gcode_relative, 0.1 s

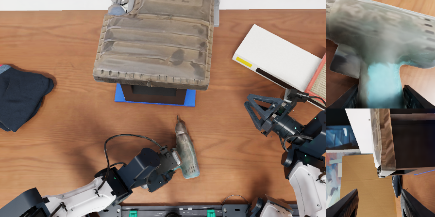R 293 -210 210, 68 73 -9, -8 -6 -100, 42. L 148 8 30, 28 -63 -72, -89 -45 5, 45. Camera 20 31 898, 35 -1 -94, -1 -100 1

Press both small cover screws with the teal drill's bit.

T1 G91 G1 X0.0 Y0.0 Z0.0 A0.0 B0.0 C0.0 S42.4
T2 G91 G1 X-0.6 Y1.1 Z-1.0 A0.1 B0.2 C0.2 S70.4
